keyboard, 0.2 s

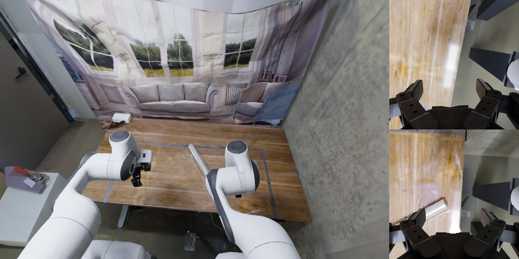R 217 839 371, 18 98 -1, -3 0 -100, 85. L -257 841 418, 2 100 1, 9 1 -100, 79. Camera 1145, 1 75 66, 100 -2 0

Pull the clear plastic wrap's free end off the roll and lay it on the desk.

R> a1 f11 w5 k1 q1 l8 x6 L> d15 f12 w10 q6 x7
